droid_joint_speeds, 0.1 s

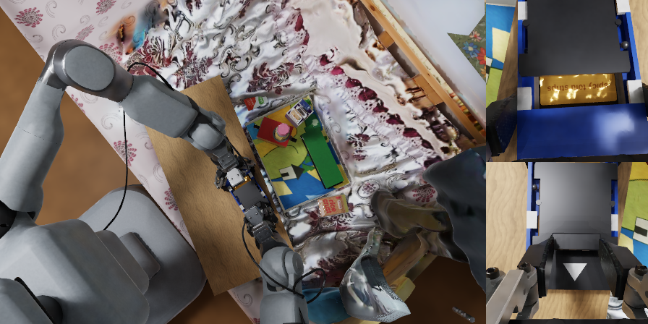R joints 19 29 -80 109 40 -29 -30, 405 -125 150, 14 41 -90, 99 -11 11, 40. L joints 151 65 -77 -89 -64 8 25, 415 -36 106, -6 -52 -85, -99 11 1, 88. Camera 438 -45 1390, 2 5 -100, 78 -63 -1

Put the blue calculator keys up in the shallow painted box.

[0.23, 0.10, -0.31, -0.17, 0.28, 0.18, -0.05, 1.00, 0.00, 0.00, 0.00, 0.00, 0.00, 0.00, 0.00, 0.52]
